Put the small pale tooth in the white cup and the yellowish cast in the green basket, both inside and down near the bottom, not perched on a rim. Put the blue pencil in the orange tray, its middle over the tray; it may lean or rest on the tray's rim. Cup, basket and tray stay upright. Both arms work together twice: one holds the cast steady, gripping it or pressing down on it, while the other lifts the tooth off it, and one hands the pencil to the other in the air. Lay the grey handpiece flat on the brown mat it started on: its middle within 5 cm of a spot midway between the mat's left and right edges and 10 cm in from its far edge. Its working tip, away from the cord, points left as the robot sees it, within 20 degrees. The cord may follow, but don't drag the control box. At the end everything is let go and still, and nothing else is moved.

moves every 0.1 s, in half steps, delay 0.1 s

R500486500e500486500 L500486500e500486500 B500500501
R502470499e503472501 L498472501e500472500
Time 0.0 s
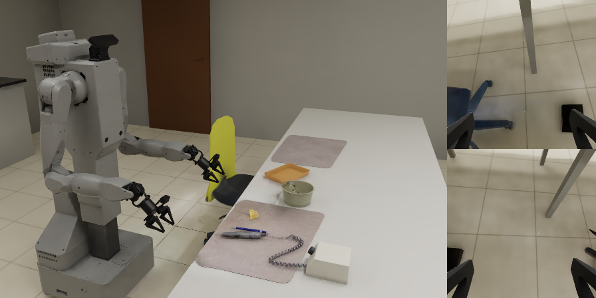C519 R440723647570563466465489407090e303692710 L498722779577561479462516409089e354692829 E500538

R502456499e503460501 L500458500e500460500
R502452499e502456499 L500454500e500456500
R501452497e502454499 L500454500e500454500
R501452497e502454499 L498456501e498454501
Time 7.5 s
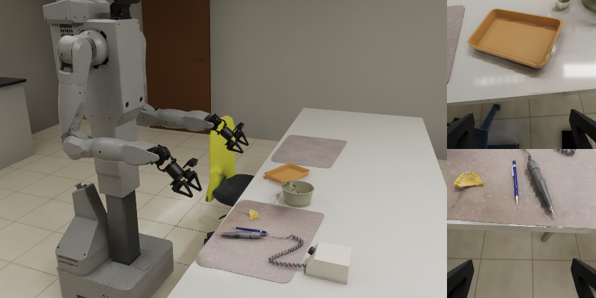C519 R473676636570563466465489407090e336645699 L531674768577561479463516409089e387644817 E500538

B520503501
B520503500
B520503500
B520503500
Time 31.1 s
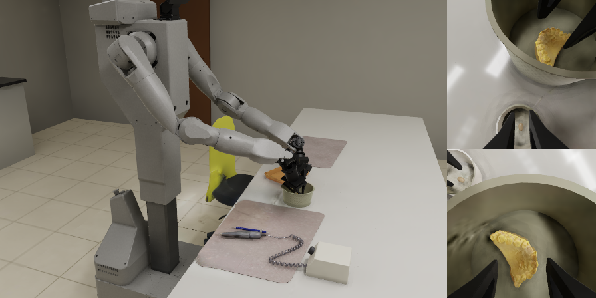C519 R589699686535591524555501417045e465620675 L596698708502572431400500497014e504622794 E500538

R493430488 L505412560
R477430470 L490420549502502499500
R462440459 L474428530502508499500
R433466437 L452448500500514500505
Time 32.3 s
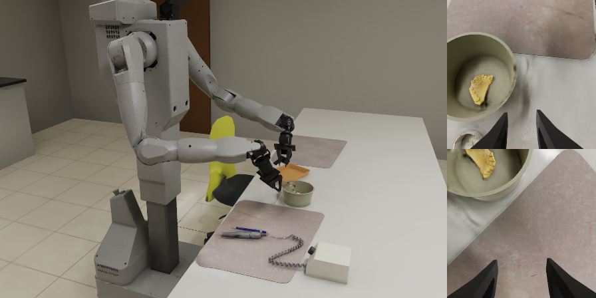C519 R557680654545588515537497407045e425636656 L569673704482574435404500527028e500622812 E500538

R348532398507566484500e365550656 L431478452500524500505
R330538379505572485500e367538666 L438476454499522498507
R318540365505578485500e377528671 L441476455499520498505
R320546370505576485500e395516666 L454480467500516500500
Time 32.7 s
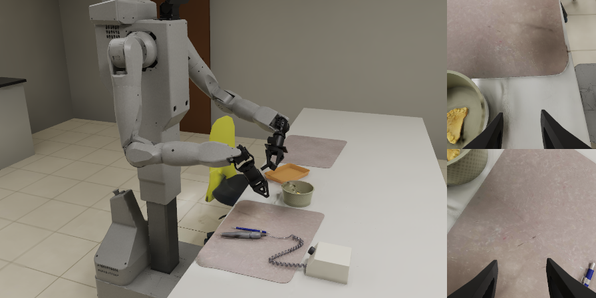C519 R543681642554584505513498401045e411643673 L555671695471574440409499542036e500623810 E500538

R328550384505572485500e416506655 L471484477500510500500
R358562417504556490500e439500622 L491488489
R399568455505536496500e463494584 L501492497
R460542501506512500500 L503494501
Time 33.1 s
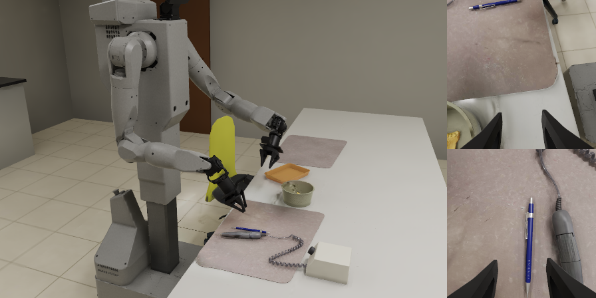C519 R519689620559579483475498403045e400645692 L549669690467574441412500548037e500623807 E500538

R508506520 L503496501
R516484507 L503496501
R508490503 L501496502
R503496503 L501496502
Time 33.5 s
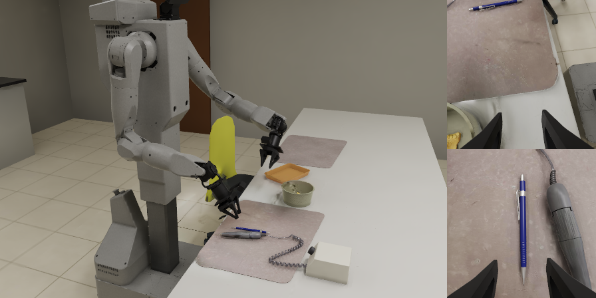C519 R516693621558579482471500404045e398645697 L549668689467574441413500549037e500623807 E500538

R502496504
R502496504
R502496504
hold
hold
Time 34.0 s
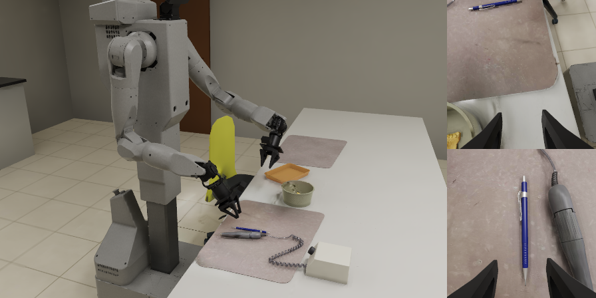C519 R516693621559579483472500404045e399645697 L549668689467574442413500549037e500623807 E500538

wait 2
R510522494500498500495
R518546486500498500495
R515556485501498502490
R511548485498500501490
R504538483498502501490
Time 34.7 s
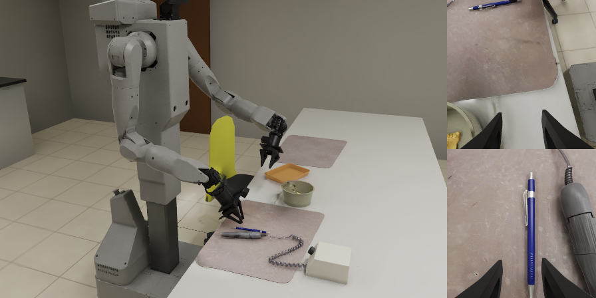C519 R520701621560579485474501403033e402645695 L549668689467574442413500549037e500623807 E500538

R500532489e496498474
R500516496e491498478
R494504492
R493498488
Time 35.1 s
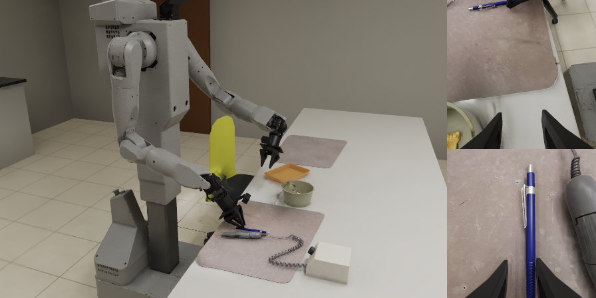C519 R521706621560579485474501404026e402645692 L549668689467574442413500549037e500623807 E500538

R496498495
R496500495
R496500495
R498498494
R498498496
R498498496
R499496498
R499496498
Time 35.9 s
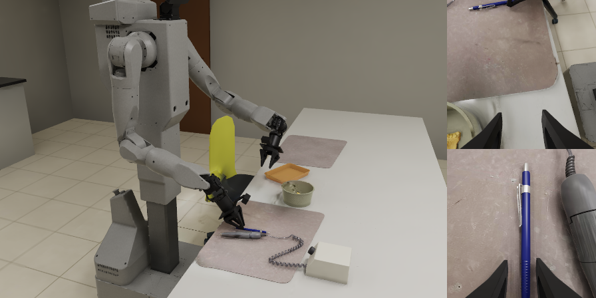C519 R521706620560579484473501404026e402645692 L549668689467574442413500549037e500623807 E500538

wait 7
R500500500
R500500500500500500495
R500498500500498500495
R500498500500500500490
R500498500500500500490
R502498504500500500491
